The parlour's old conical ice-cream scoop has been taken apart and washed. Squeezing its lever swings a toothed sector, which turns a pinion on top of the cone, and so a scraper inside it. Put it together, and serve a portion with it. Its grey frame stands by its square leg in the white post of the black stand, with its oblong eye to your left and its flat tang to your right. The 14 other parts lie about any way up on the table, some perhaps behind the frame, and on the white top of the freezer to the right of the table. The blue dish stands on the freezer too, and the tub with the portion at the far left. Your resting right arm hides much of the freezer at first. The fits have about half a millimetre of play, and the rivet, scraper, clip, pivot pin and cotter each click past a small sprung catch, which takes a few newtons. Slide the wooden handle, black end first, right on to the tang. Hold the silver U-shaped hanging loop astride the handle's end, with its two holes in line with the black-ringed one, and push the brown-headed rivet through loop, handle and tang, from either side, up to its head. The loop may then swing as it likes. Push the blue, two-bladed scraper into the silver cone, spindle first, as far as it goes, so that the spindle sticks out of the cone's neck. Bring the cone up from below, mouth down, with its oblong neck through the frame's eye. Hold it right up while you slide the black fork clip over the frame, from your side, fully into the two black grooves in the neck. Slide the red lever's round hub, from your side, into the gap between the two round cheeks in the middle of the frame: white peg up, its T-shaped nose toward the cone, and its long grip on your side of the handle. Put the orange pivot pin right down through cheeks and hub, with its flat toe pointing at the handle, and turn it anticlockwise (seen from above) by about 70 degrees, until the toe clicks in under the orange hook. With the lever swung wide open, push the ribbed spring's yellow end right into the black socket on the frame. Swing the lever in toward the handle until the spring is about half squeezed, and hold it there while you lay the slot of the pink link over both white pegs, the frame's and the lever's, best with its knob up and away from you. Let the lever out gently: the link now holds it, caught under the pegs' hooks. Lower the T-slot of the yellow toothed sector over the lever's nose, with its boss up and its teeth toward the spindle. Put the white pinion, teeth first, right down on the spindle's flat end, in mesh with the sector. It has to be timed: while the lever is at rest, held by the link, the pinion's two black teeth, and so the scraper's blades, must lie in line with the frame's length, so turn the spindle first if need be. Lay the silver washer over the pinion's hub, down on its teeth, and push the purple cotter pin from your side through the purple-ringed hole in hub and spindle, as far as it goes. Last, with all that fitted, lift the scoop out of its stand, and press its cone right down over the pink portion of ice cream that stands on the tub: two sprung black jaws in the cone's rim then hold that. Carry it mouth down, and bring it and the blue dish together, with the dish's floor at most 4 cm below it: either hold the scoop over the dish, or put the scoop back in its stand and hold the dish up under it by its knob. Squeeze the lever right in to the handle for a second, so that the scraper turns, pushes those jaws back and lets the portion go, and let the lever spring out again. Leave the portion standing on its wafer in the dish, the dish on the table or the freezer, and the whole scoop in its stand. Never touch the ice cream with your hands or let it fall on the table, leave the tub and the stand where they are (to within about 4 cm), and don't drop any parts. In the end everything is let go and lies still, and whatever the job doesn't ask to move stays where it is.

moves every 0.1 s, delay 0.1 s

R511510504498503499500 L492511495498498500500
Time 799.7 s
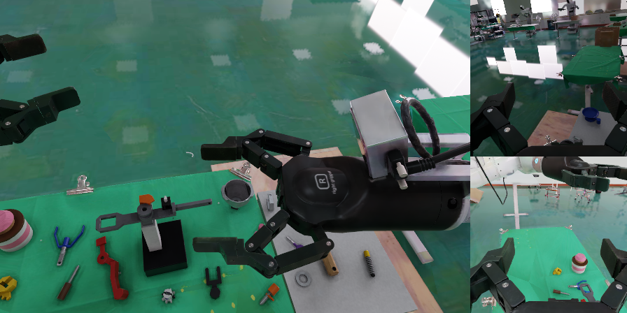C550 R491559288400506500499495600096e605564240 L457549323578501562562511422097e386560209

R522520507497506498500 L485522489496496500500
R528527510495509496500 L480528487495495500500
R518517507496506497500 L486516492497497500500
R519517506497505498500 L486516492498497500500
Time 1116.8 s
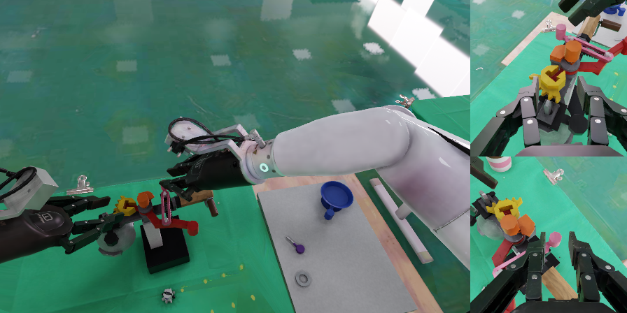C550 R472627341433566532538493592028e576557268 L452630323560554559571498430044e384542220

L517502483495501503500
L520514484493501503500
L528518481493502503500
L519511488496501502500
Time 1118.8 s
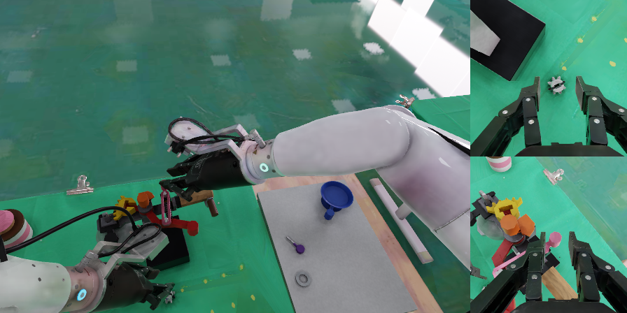C550 R472627341433566532538493592028e576557268 L473669301531590532580495440042e421528253

L497511495498497505500
L499509496498497504500
L500508494496496503500
L500507495496495502500
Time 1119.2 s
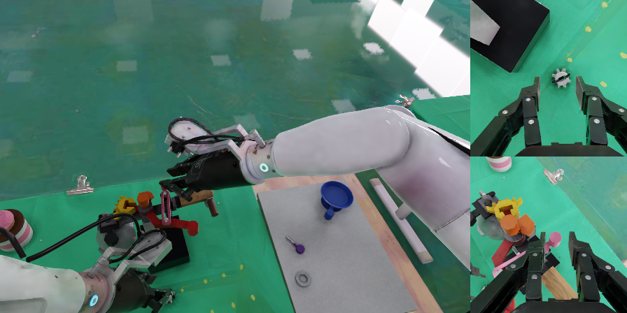C550 R472627341433566532538493592028e576557268 L471673300524592532580500440042e425530254

L499508496497495502500
L499508495498497503500
L500505496499498502500
L500502498
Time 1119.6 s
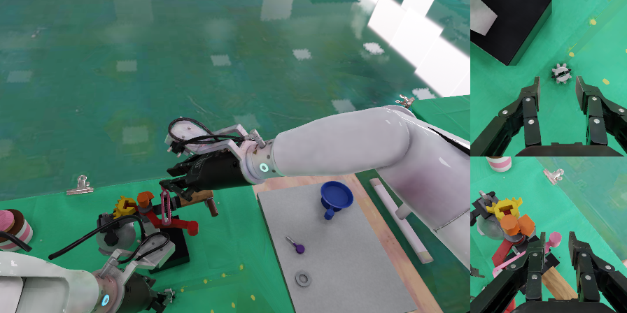C550 R472627341433566532538493592028e576557268 L470676299519594530583501444042e425533254

hold
hold
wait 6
L504510500
L508519500499501500500
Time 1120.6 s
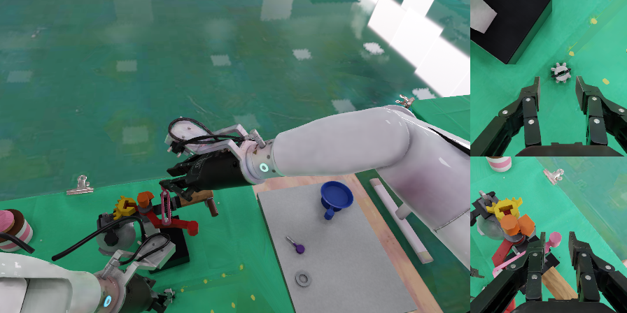C550 R472627341433566532538493592028e576557268 L470676299519594530583501445042e425534254

L508523501
L506521504
L503516503
L502511503
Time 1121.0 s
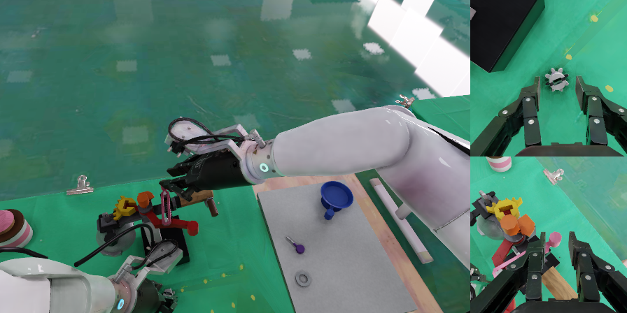C550 R472627341433566532538493592028e576557268 L473685299519594529583501444042e425545252

L502505503500499500467
L501501501500499500467
L501499501500500500477
L500500501500500500489
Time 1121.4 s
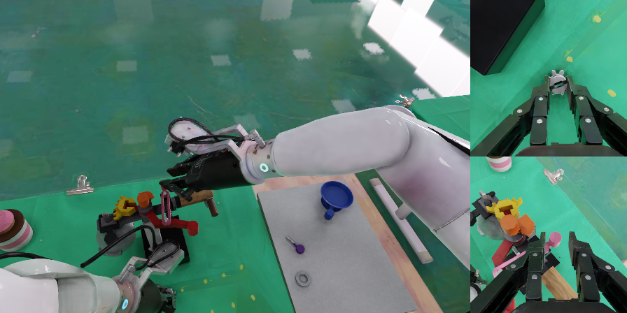C550 R472627341433566532538493592028e576557268 L474687299519594529583500444020e425548251

L500500501500500500489
L499500502500500500489
L500492501
L500485500
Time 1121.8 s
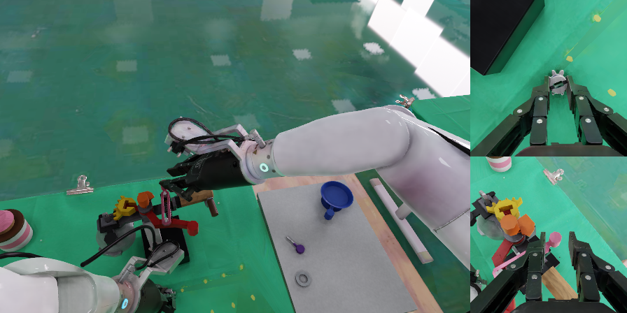C550 R472627341433566532538493592028e576557268 L474687300519594528583500444020e425548251

L500476500e484491497
L499471501e482490496
L498481502
L497494501
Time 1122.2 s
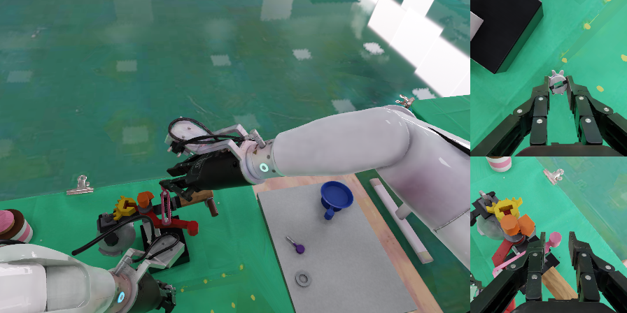C550 R472627341433566532538493592028e576557268 L474679299519594528583500444020e421544251

hold
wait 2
R499499496496502502500 L487496493498498498490
R498497493492505504500 L475492486496495496490
R497495491490506505500 L466490486496493495490
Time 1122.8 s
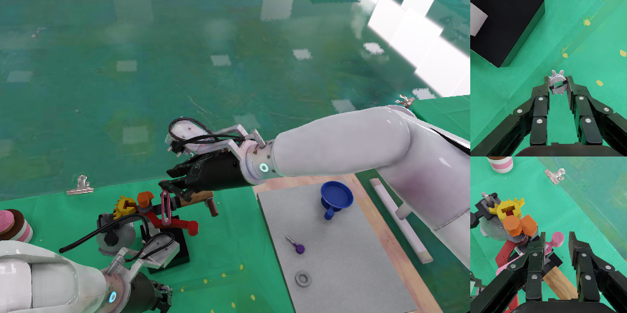C550 R472627340432566532539496592028e576557268 L473677298520594527583499444020e418543250

R498496495494504503500 L481494491498496497490
R498496495494504503500 L483487496497495498490
R498496493492505504500 L482477497496495497490e478488488
R498496492491506504500 L473472499496491497490e472486483
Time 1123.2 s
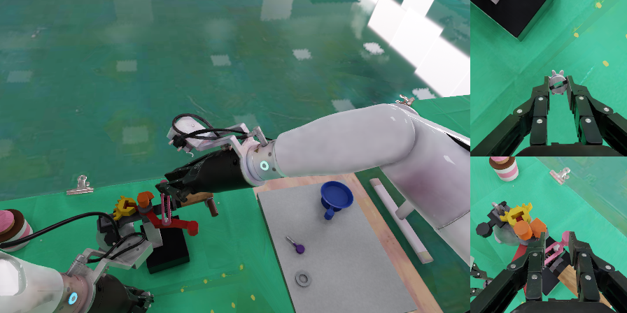C550 R471626337431566529546510588028e576557268 L462671294523594524587492451020e407538245

R498497495495504503500 L483483497497494497490
R498497495495503503500 L490480502498495498490
R498498493492505504500 L490472505497492499490
R498498491490506504500 L487464509497491499490
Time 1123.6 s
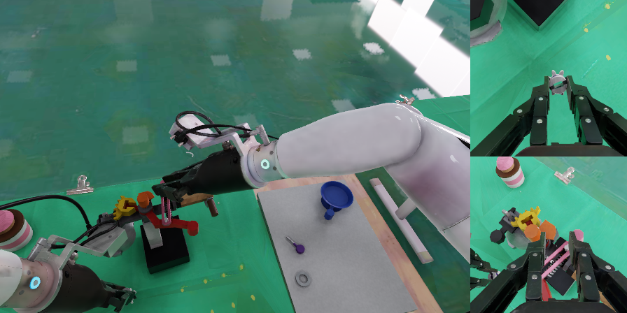C550 R470624334429565527551521583028e577557267 L455662294523595522591487460020e400533241

R499499494494504503500 L493478504498495499490
R499498495494504503500 L495479507499494501490
R498498494491505504500 L496472508498492502490
R497498492490506505500 L498463514499492502490
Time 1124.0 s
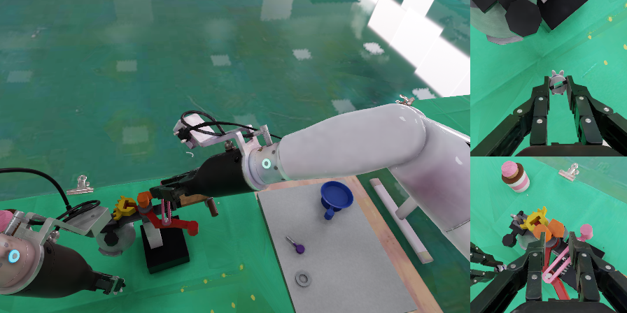C550 R469624332428565525556533576028e578557267 L451652296521596521594486470020e400526241

R498498495494504503500 L499478508499495501490
R498499495494503503500 L499479511501494501490
R499498495492505504500 L497474513501491503490
R498497493490506505500 L498466518502490504490
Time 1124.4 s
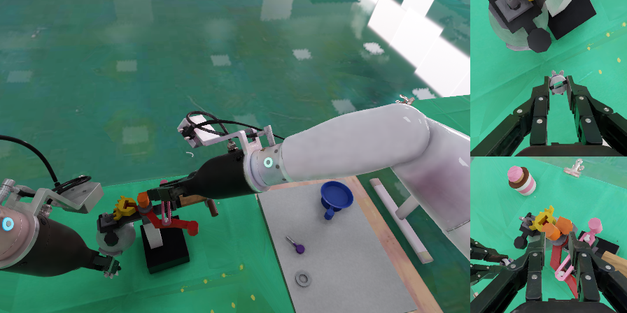C550 R468623329426563522558544569028e578558267 L451641301516596522597488481020e402518242

R499499495494504503500 L499480510501495502490e507491503
R500499496493504503500 L496486514502494503490e507497504
R499498494491506504500 L491484523503489504490
R499497494490506505500 L494479529505491504490
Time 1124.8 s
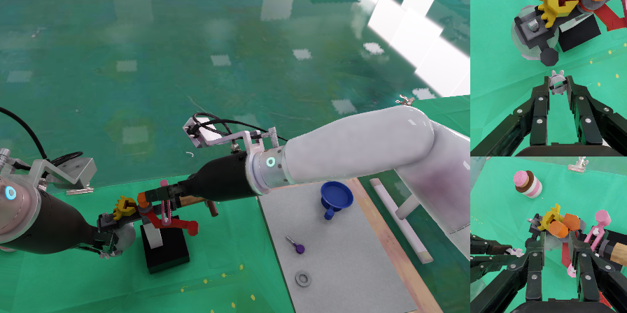C550 R468622327424562521560554559028e579558266 L449632307509596526599492493020e407512245

R500497493490505505500 L493481530504490505490
R501497493489506504500 L491485529503489505490
R501497493490506504500 L493486528503490505490
R501498496495503502500 L494493516502494503490
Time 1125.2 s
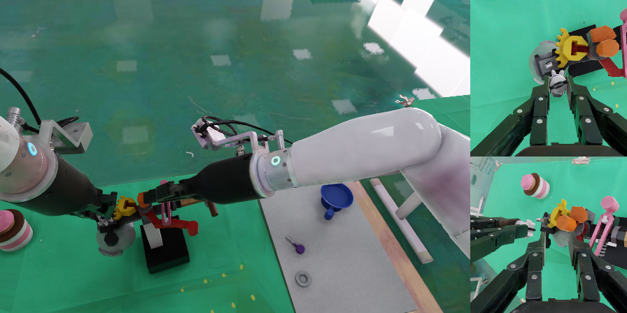C550 R468620324422560518561566544028e580559265 L446625319499595532600498508020e415509248

R502498494492505503500 L498505508501498501490e504512505
R502496490488507505500 L497514505501498501490e500519504
R503497492491505504500 L498512502
R503499492491505504500 L500504501
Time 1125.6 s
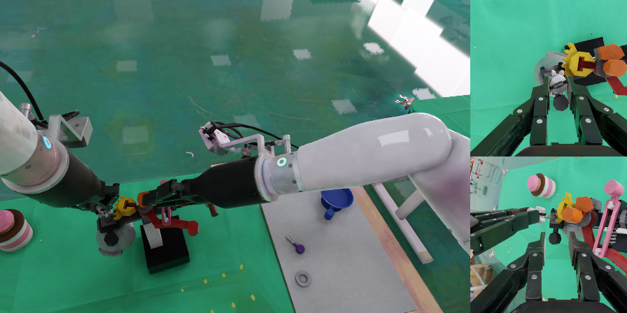C550 R468619322420558517560574531028e582560263 L445627322495594534599500513020e418511251

R502499491490506505500 L502500501
R503501491491505504500 L502500501
R502501493492505504500
R501500493492504504500
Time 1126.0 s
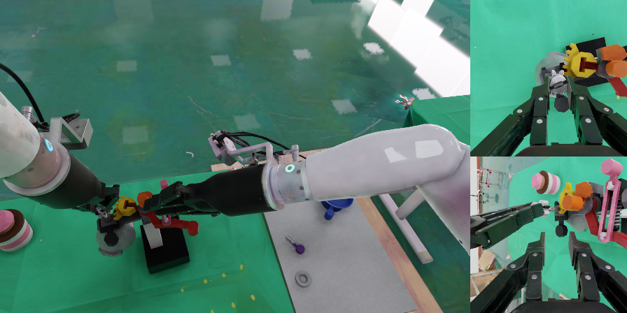C550 R469619318418555515557580517028e585561261 L444627322495594534599501514020e418512251

R502502493493504504500 Le499507501
R502502494493504503500 Le499508501
R502502495495503502500 L498501500
R501500498 L498500500
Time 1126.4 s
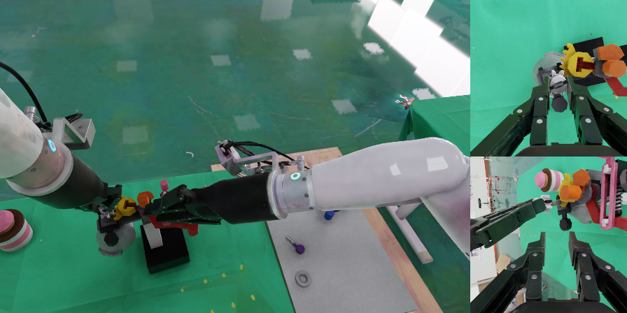C550 R470620316416553514554584506028e586563259 L445627322495594534599500513020e418514251

hold
hold
hold
hold
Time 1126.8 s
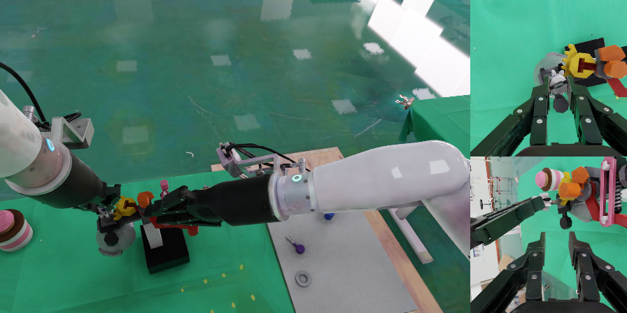C550 R470620315416552514554584504028e587563259 L445627323495594534599500513020e417514251

hold
hold
L499501499500500500508
L498501499501501501500
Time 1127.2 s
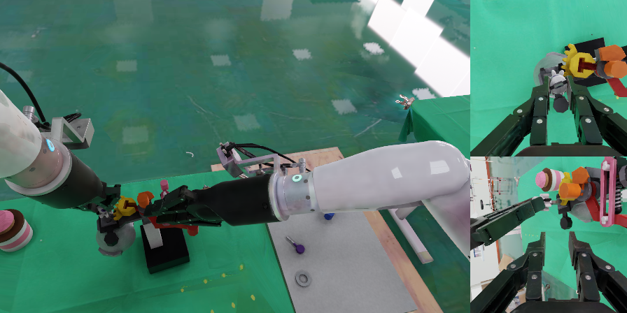C550 R470620315416552515553584504028e587563258 L445627322495594534599500513020e417514251

L499503499
L499506500
L499507501
L499506500
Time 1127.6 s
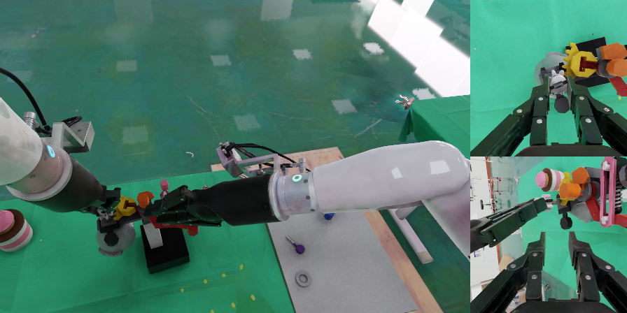C550 R470620315416552515553584504028e587563258 L445629322495594535599501512021e417515251

L500506501e498511501
L500507501e498513501
L500507500
L499503501
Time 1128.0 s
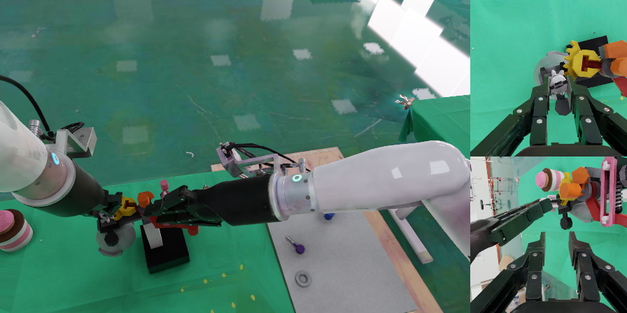C550 R470620315416552515553584504028e587563258 L445632322495594535599501512021e416518251

hold
hold
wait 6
L500500500500505500500
L500500500499510500500
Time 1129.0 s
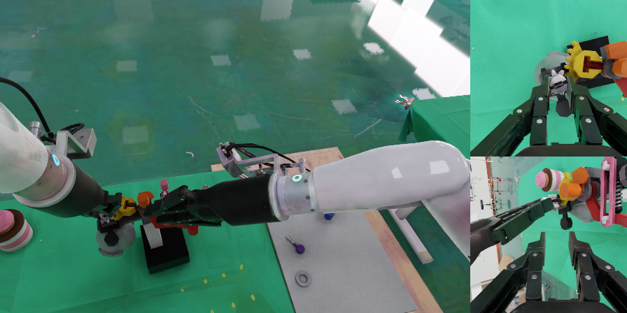C550 R470620315416552515553584504028e587563258 L444632322495594535599502511021e416519251

L501501499499510499500
L501502499500508499500
L500505499500505499500
L501507499
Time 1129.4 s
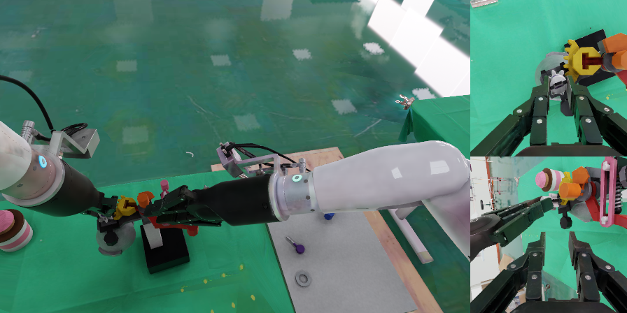C550 R470620315416552515553584504028e587563258 L444632323499594535600502498021e412520249

L501506499
L501506499
L500507500
L500506500e501510501
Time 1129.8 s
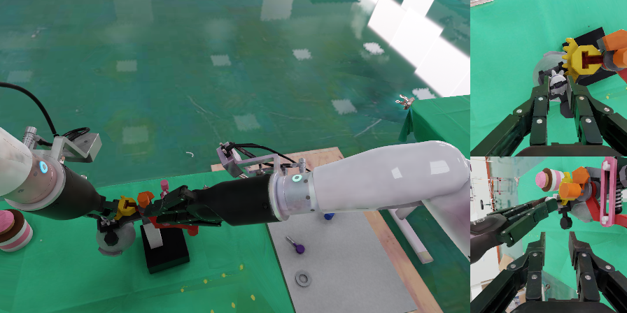C550 R470620315416552515553584504028e587563258 L444635322501594535600501497021e412522249

L500503500e501508501
hold
L501501498
L501501498
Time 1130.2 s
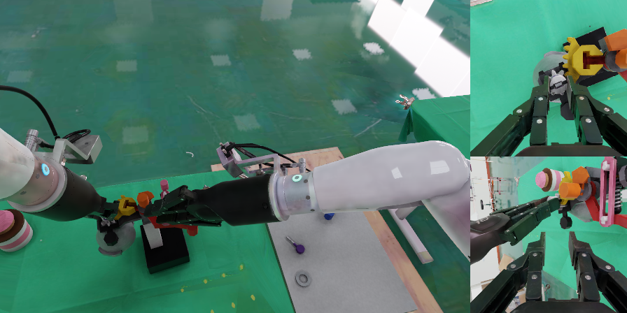C550 R470620315416552515553584504028e587563258 L444636323500594535600501497021e411524249

hold
R514505499499499496531 L501501499500500500514
R528511498499498492531 L501501499500500500512
R536513499500498489521 L500500500500500500509
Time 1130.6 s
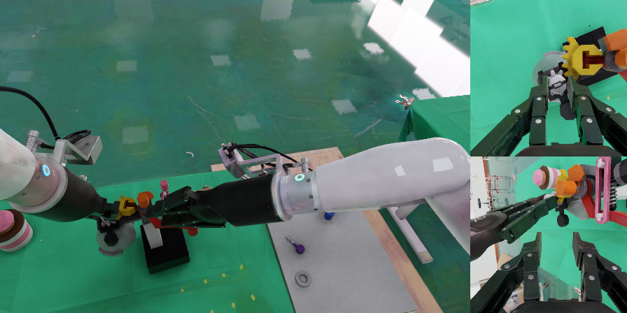C550 R471620315417554513555584504037e587563259 L444636322501594535600501497024e411524249

R526510499500498492505
R525510499500498492500 L499496499
R530515498500498491500 L499492498
R535517498500498490500 L499489497
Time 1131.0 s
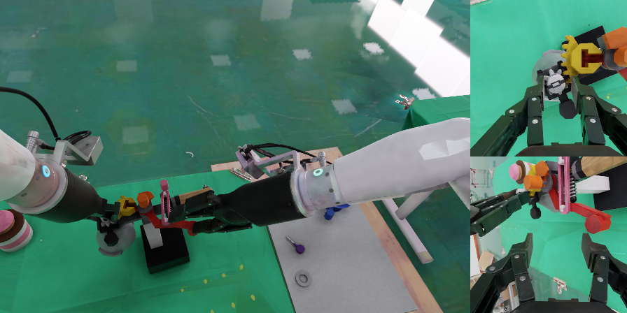C550 R483625314423563511564577505058e590557260 L445636322501594535600500497032e411524249

R526512499500498492500 L500492498
R524513499500498492500 L501489496
R528516499500498491500 L500483493
R534520498499498490500 L500479494
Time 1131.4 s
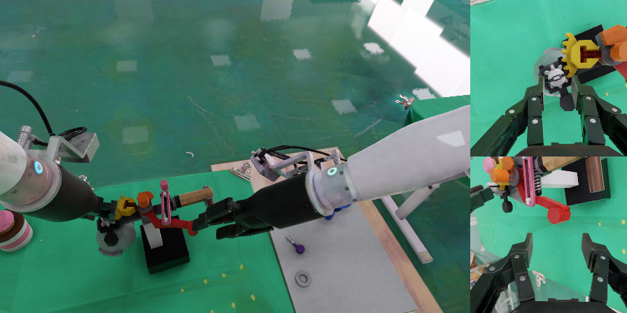C550 R496631313432573509574567508058e591554261 L444632320500594535600501497032e410521248

R524513500500498493500 L500486496e497496498
R523514500500498492500 L500494498e499502500
R528518499500498491500
R532521499499498489500
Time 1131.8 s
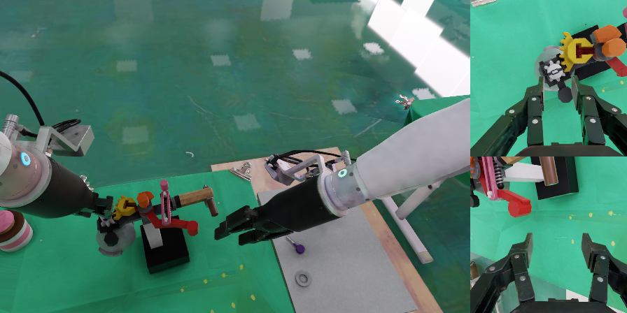C550 R505637313440580507580560509058e591551262 L444627319501594535600501497032e409519247

R522514499499498492500
R520513500500498493500
R525518499500498491500
R531522498499498489500
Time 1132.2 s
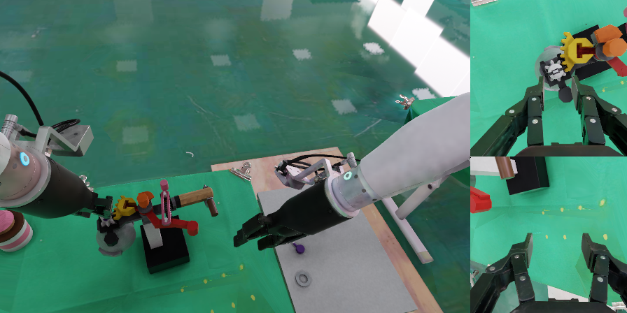C550 R517645313451587505587548511058e590550263 L444627319501594535600501497032e409519247

R520514499500498493500
R520514500500498493500
R526519500500497491500
R531522500499497489500
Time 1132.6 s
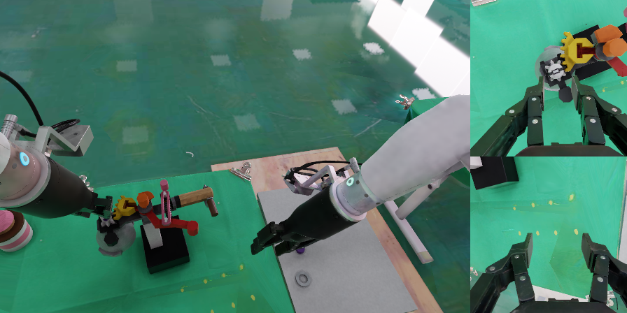C550 R528652313462592504592538513058e588549264 L444627319501594535600501497032e409519247

R520514499499498492500
R520514500500498492500
R525519500500498491500
R530522500499498489500
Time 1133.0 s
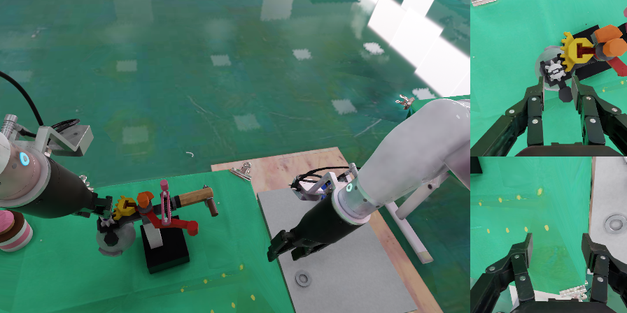C550 R538659313473596502595526515058e585549266 L444627319501594535600501497032e409519247

R520516499499498492500
R518516500499497492500
R524519501500497491500
R526521500500498490500 Le501505501
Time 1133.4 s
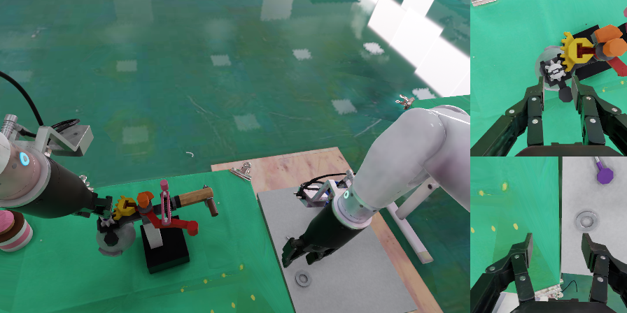C550 R548666313486599501597514518058e581550268 L444627319501594535600501497032e409519247

R520517499499498492500 Le501506501
R511516499499498494500
R505516500500499496500
R503515499
